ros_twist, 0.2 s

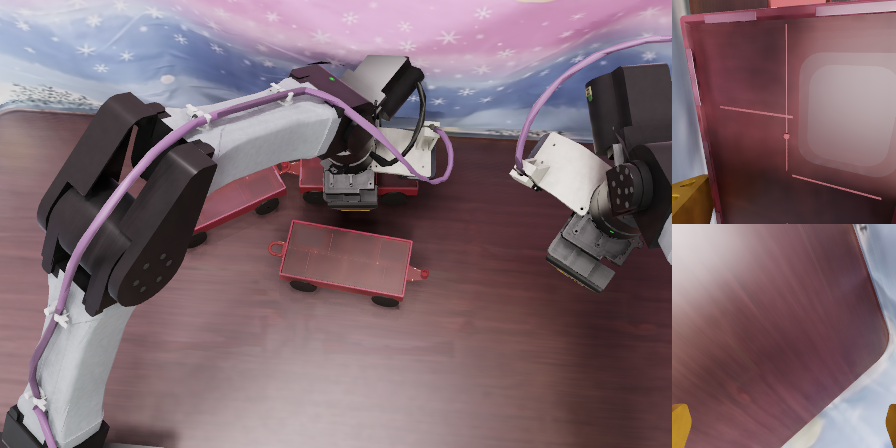R 281 -261 165, 37 -18 -91, 77 -49 41, 93. L 401 2 34, 34 -9 -94, -94 -7 -34, 68. Camera -79 -12 827, 44 4 -90, 9 -100 0

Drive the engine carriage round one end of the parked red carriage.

right_twist: {linear: {x: -0.001, y: -0.003, z: -0.028}, angular: {x: -0.06, y: 0.11, z: 0.10}}
right_gripper: {position: 0.093}
left_twist: {linear: {x: -0.016, y: -0.120, z: -0.009}, angular: {x: 0.06, y: 0.05, z: -0.35}}
left_gripper: {position: 0.066}
